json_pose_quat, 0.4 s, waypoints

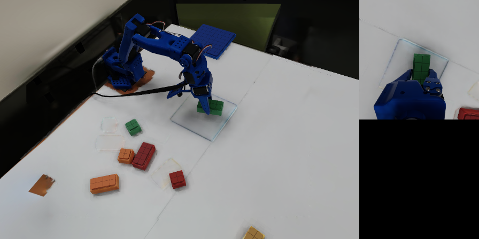R 278 19 49, 23 3 -97, 46 -88 8, 31. Camera 561 -362 626, -44 42 -80, 78 61 -11
{"arm": {"position": [0.278, 0.019, 0.049], "rotation": [0.013, 0.964, 0.240, 0.119], "gripper": 0.031}}

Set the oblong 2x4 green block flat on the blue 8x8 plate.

{"arm": {"position": [0.223, 0.125, 0.053], "rotation": [-0.009, 0.891, 0.437, 0.123], "gripper": 0.019}}
